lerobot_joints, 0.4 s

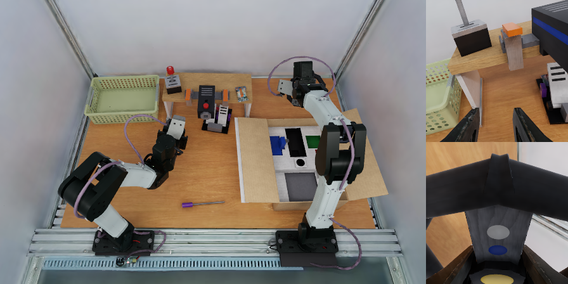R joints 3 112 90 -26 24 -79, 527 -350 163, 63 -38 -68, 69 -14 71, 36. L joints -34 92 28 53 -28 7, 385 140 153, 98 -10 -17, -13 -97 -21, 29. Camera -167 3 961, 50 0 -86, 0 -100 0
{"right_j1.pos": 2.8, "right_j2.pos": 112.3, "right_j3.pos": 90.2, "right_j4.pos": -25.8, "right_j5.pos": 24.4, "right_j6.pos": -79.4, "right_grip.pos": 39, "left_j1.pos": -34.3, "left_j2.pos": 92.4, "left_j3.pos": 28.0, "left_j4.pos": 53.4, "left_j5.pos": -28.2, "left_j6.pos": 6.6, "left_grip.pos": 31}

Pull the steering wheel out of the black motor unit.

{"right_j1.pos": 3.1, "right_j2.pos": 127.0, "right_j3.pos": 104.9, "right_j4.pos": -22.5, "right_j5.pos": 24.3, "right_j6.pos": -81.5, "right_grip.pos": 22, "left_j1.pos": -37.2, "left_j2.pos": 101.2, "left_j3.pos": 30.4, "left_j4.pos": 70.6, "left_j5.pos": -35.6, "left_j6.pos": 1.9, "left_grip.pos": 32}
